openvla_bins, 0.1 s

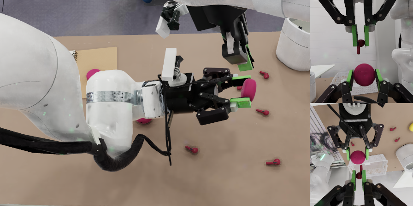R 164 -77 567, 44 62 65, 21 -78 59, 16. L 184 -23 624, 91 -7 -41, -21 77 -60, 49. Camera 694, -8 -62 -78

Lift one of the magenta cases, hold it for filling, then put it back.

126 134 134 128 125 130 1 128 128 128 128 128 128 29
